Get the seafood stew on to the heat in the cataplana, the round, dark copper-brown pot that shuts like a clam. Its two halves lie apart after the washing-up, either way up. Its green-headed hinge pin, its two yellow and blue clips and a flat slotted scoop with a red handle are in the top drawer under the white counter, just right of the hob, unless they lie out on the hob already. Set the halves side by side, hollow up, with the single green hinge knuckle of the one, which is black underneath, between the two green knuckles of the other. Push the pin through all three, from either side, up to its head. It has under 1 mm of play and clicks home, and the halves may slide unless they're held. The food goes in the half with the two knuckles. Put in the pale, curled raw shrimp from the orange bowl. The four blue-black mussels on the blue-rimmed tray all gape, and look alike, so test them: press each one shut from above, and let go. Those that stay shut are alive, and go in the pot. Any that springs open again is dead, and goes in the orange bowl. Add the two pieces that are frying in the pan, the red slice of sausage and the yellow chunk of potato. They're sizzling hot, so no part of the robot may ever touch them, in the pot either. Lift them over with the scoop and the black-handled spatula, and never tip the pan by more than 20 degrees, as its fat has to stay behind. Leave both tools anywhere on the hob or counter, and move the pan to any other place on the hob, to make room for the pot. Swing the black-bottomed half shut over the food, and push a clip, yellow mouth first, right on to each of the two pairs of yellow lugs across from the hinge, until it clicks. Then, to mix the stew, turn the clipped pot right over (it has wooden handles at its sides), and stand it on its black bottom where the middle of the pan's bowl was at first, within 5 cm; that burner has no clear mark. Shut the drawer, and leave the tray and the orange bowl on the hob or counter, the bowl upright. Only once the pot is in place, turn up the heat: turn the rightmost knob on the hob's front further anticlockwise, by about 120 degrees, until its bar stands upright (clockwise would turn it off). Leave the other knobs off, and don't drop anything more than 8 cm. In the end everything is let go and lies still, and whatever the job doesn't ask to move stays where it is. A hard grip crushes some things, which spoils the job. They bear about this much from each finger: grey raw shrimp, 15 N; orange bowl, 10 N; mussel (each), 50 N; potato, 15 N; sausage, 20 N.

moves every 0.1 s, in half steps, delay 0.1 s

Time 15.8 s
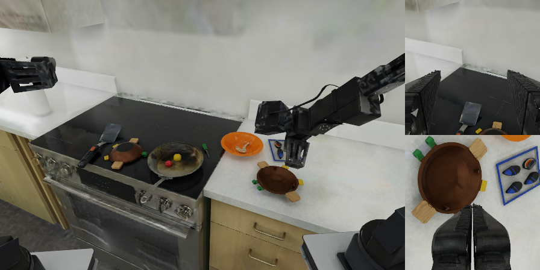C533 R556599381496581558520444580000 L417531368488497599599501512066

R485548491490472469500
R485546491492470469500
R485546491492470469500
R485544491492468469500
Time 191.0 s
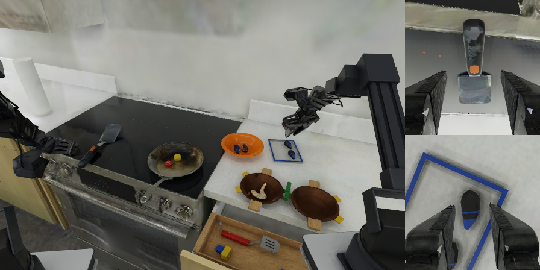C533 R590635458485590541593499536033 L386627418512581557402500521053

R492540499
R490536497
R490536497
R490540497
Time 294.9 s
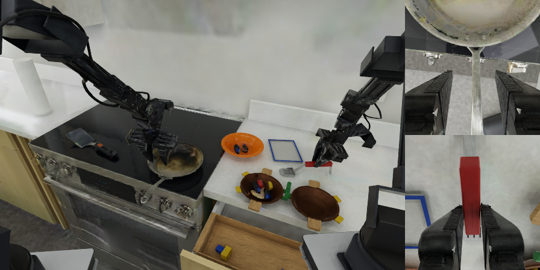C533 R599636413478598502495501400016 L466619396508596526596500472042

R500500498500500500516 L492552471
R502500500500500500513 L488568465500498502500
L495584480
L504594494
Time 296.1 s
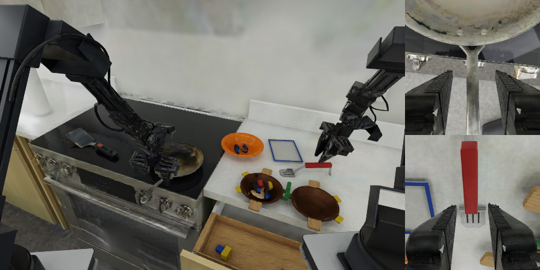C533 R601627411478597504500504400030 L466638393508596527596500472042

R509494459509466511500 L498506500
R509496453509466511500
R510500449511466513500 L496500502
R508502446511466513500
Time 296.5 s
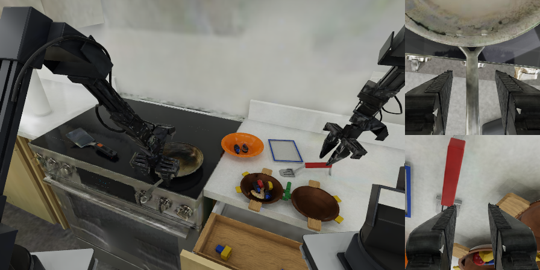C533 R603626403470595504528513405030 L467639393508596527596500472042

R510502445513466513500
R508502444515468513500
R508502442517470513500
R508502442517470513500
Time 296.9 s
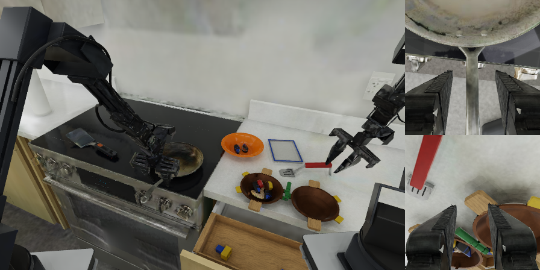C533 R604626394462592506548525416030 L467639393508596527596500472042

R508504442519470513500
R506504442519470513500
R506504440521472512500
R506502440523474512500
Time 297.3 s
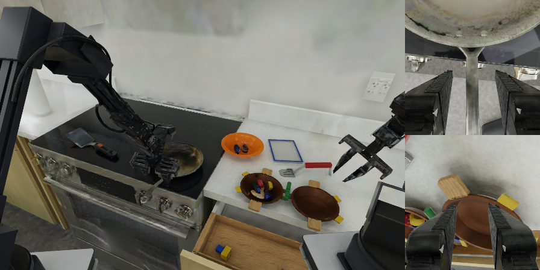C533 R606626385456589509561537430030 L467639393508596527596500472042

R506504438525476512500
R504504438527478512500
R504504442525482510500
R503504452522486508500
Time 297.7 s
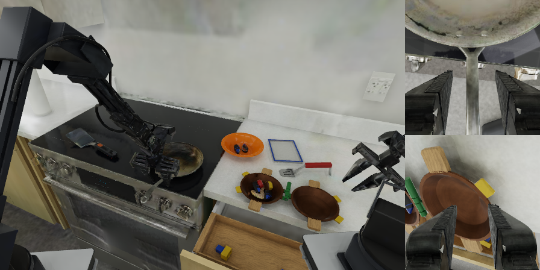C533 R608626375449584517570552451030 L467639393508596527596500472042

R499504460520490505500
R496504474510494505500
R498502478508496505500
R494504477508496505500
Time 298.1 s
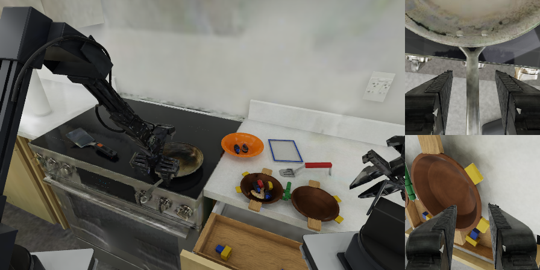C533 R609626371448583521572556459030 L466639393508596527596500472042

R496504476510496505500
R498504476510498505500
R498504478510498505500
R496504476508498505500
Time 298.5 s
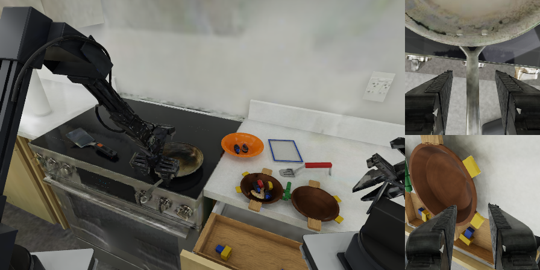C533 R610626368447581525573559467030 L466639393508596526596500472042

R493504479506498504500
R493504485
R491506489
R490504493
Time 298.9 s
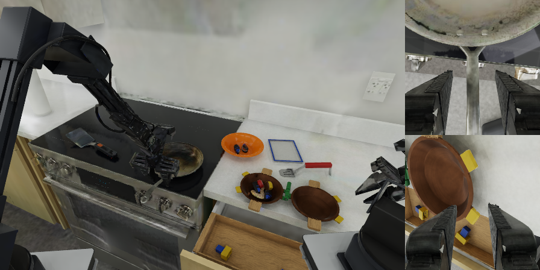C533 R610626367446580526574560469030 L466639393508596526596500472042

R490504493
R490506493
R490504493
R494504496
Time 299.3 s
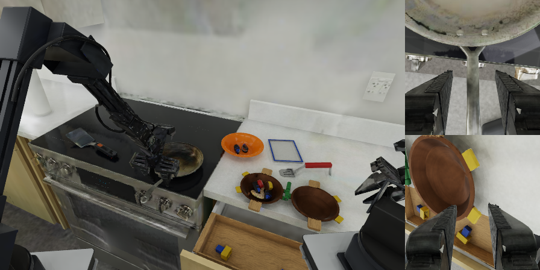C533 R609626366446580527573561469030 L466639393508596526596500472042

R496504496
R498504498
R496504498
hold
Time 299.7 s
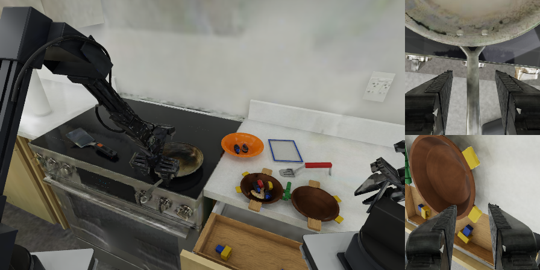C533 R609627366445579527572561468030 L466639393508596526596500472042

hold
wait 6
R478522502500494500500 L502500500500500502460
R455540507500488500500 L500500502500500500460
R443550510498484500500 L502500500500500500472
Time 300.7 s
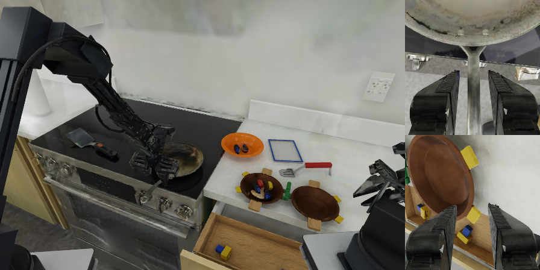C533 R607630366444579526573561470030 L466639393508596526596500472012

R445558514498490500500 L500500502500500500489
R451566512500498502500 L502500502500500500489
R465552510 L500500502500500500489
R482528505
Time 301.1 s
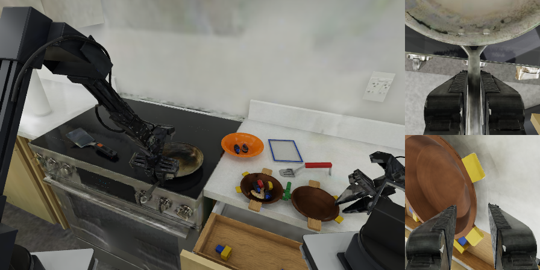C533 R598640368443579523574562473030 L466639393508596526596500472012

R492510503
R496502502
R496500502
R496500502 L488502527
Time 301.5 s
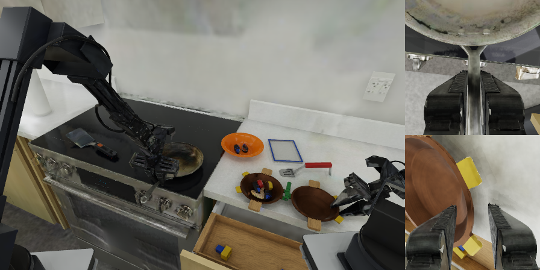C533 R598642368443579524574562472030 L466639393508596526596500472012

R496498502 L474502554504500498490
L476500550
L468500558504496498490
L465500568504500498490
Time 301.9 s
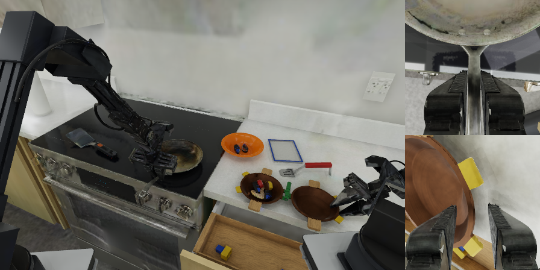C533 R597642368443579523574562472030 L464639400509596528595500470012

L470500554
L468500560504496498490
L465500568504498498490
L470500554
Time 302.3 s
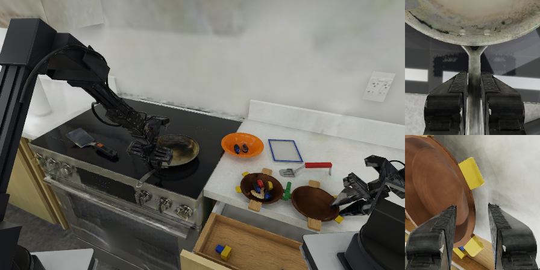C533 R597642368443579523574562472030 L459639412510595530595500468012

L466498558504498496490
L463500568504498496490
L470498556506498498490
L465498562506496498490
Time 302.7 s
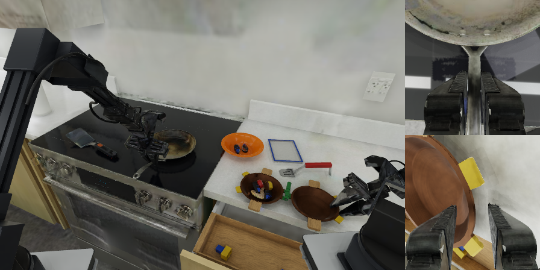C533 R597642368443579523574562472030 L455639420511594531595500467012

L463498569506500498490
L470496558
L466496556
L466496558504498498490
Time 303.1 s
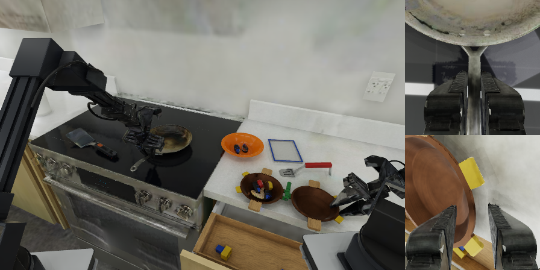C533 R597642368443579523574562472030 L451639429512594533594500466012

L468494558506500498490
L475496540506498498490
L477494534
L480494533
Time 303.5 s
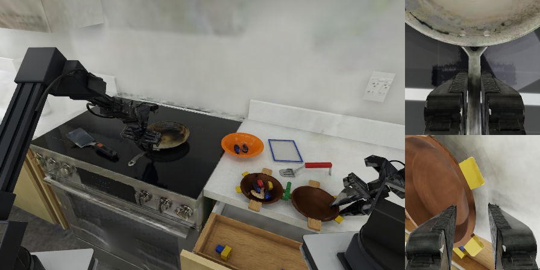C533 R597642368443579523574562472030 L448639437513593534594500465012

L480494533
L480494531
L482496525504498498490
L480496525
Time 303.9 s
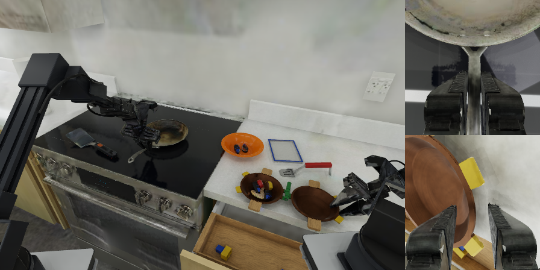C533 R597642368443579523574562473030 L447639440513593535594500465012

L480494525
L480494525
L480494521
L483496515
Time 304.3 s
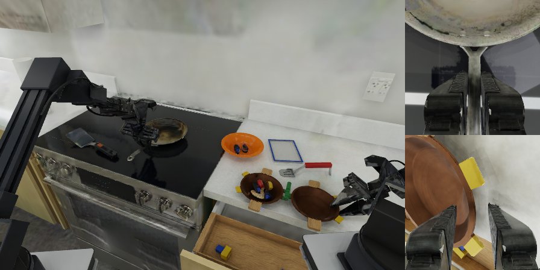C533 R597642368443579523574562473030 L445639443514593535594499465012

L485494511
L485494507
L485494507
L485496507
L487494507
L487492507
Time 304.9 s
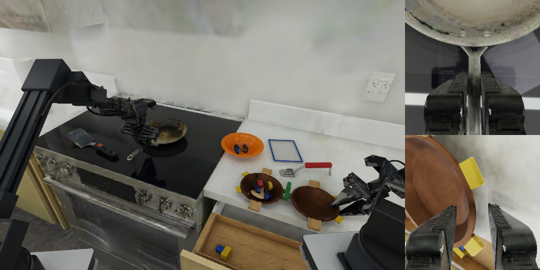C533 R597642368443579523574562473030 L445639443514593535594499465012

L490494505
L496496504
L500496504
hold
